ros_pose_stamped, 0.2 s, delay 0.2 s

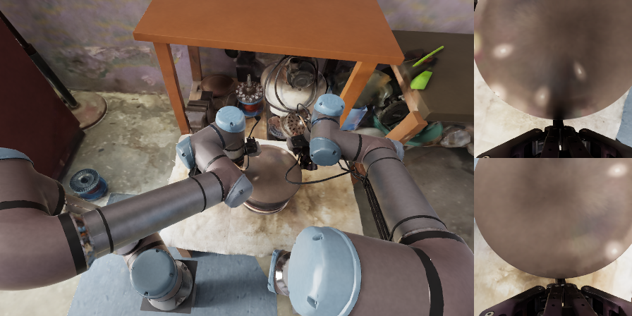R 398 -188 168, 0 2 -100, 97 25 0, 0. L 334 67 168, 1 -2 -100, -97 -25 0, 0. Camera -119 42 951, 57 1 -82, 5 -100 2
right_pose: {position: {x: 0.3979, y: -0.1880, z: 0.1677}, orientation: {x: -0.612, y: -0.791, z: -0.005, w: 0.007}}
right_gripper: {position: 0.0000}
left_pose: {position: {x: 0.3343, y: 0.0666, z: 0.1685}, orientation: {x: 0.789, y: -0.614, z: 0.008, w: 0.004}}
left_gripper: {position: 0.0000}

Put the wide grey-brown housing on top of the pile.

right_pose: {position: {x: 0.3958, y: -0.1799, z: 0.1540}, orientation: {x: -0.609, y: -0.793, z: -0.008, w: 0.010}}
left_pose: {position: {x: 0.3338, y: 0.0649, z: 0.1588}, orientation: {x: 0.792, y: -0.611, z: 0.012, w: 0.008}}
left_gripper: {position: 0.0004}
